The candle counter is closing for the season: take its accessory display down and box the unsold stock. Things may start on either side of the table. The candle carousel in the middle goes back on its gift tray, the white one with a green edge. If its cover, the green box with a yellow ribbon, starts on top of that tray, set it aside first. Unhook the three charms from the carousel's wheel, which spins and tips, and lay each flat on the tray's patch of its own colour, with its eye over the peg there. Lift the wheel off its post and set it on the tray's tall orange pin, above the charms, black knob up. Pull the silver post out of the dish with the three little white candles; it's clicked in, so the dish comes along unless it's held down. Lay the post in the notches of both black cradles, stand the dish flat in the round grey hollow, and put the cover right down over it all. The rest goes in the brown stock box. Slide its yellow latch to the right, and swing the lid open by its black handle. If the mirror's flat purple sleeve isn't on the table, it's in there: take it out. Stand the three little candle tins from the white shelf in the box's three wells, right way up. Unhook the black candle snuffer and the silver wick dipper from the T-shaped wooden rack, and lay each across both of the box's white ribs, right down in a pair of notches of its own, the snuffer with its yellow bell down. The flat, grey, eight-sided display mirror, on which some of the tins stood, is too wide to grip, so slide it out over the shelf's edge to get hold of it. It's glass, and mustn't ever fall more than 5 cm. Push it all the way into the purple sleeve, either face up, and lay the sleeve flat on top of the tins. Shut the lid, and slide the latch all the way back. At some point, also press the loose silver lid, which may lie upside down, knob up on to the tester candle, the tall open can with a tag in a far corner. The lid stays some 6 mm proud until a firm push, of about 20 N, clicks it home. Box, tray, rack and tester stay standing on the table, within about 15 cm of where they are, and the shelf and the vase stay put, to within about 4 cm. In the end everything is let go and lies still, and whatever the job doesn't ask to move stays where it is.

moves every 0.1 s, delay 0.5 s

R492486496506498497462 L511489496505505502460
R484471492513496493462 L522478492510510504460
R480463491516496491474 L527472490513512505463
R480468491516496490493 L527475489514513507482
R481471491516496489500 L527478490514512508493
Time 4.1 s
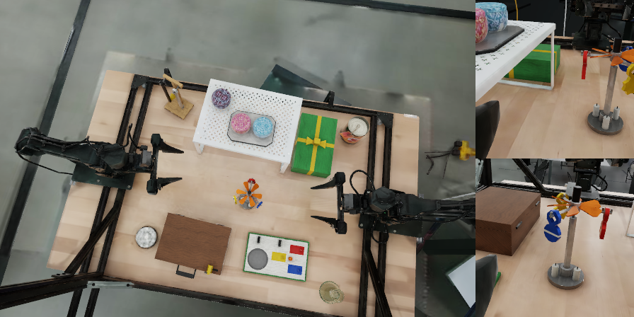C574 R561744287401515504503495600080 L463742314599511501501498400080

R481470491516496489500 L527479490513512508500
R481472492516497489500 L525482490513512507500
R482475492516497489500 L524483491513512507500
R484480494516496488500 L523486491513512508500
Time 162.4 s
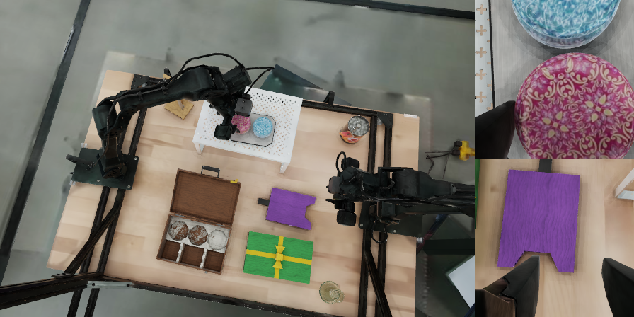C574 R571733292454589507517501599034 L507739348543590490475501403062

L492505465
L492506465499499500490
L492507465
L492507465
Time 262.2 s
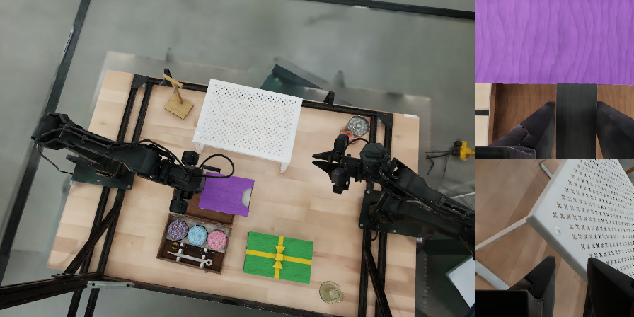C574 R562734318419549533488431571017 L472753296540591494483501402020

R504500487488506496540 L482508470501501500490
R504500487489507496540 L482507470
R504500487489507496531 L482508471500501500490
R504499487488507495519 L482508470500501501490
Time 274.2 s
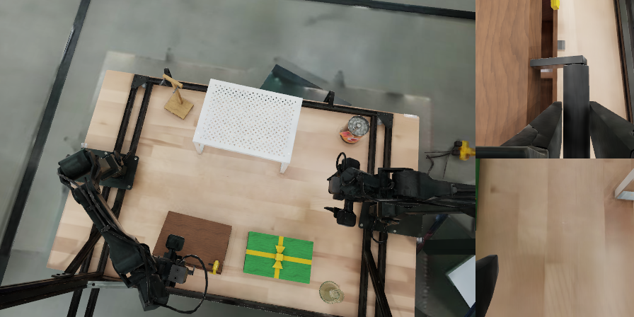C574 R571733292454589507517501599079 L465759235546588491478501402013

L500510498
L499508498
L499507498
L500507499
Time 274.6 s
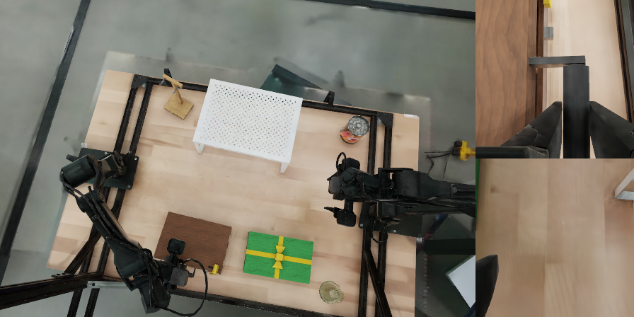C574 R571733292454589507517501599079 L465766233546588491478501402013

L500505499
L500505499
L500506500
L500505500
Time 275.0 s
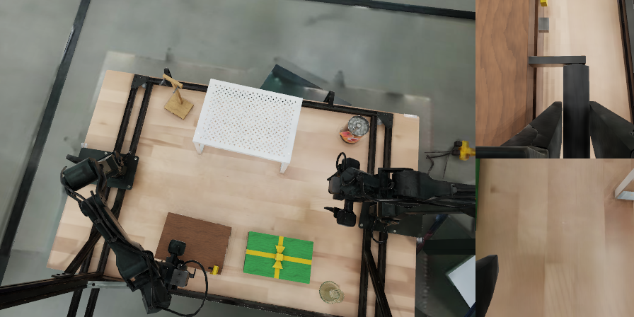C574 R571733292454589507517501599079 L465769232546588491478501402013

L500503500499500500514
L499501499500500500514
L500501499500500500512
L500500500
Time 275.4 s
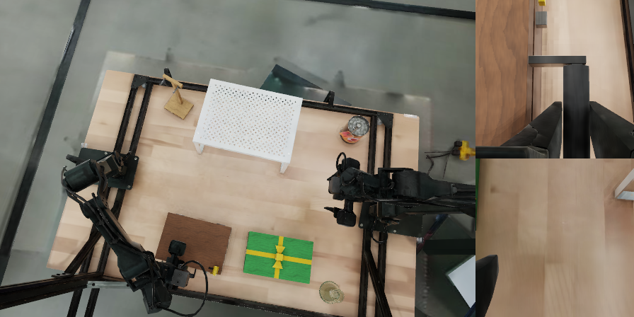C574 R571733292454589507517501599079 L465771232546588491478501402013

hold
hold
hold
hold
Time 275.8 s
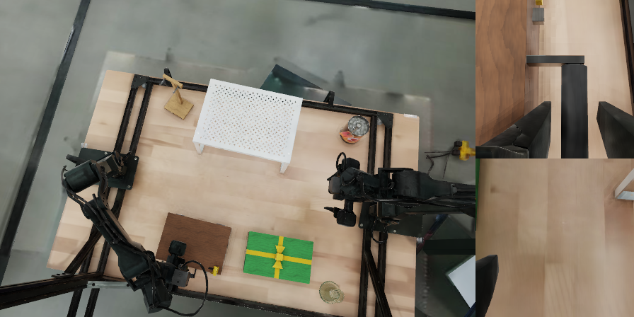C574 R571733292454589507517501599079 L465772232546588490478501402026

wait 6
L505479500500500501484
L510459501500500502484
L522467502501500503491
L531487503502500505500
L536497502502500506500
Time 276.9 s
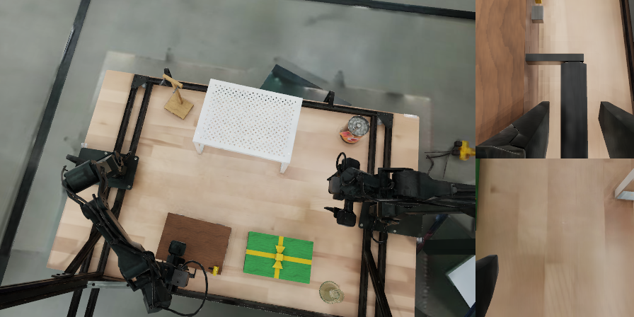C574 R571733292454589507517501599079 L465772232546588490478501402026

L536498502501500506500
L535499501501500506500
L536499501502500506500
L522500501501500504500
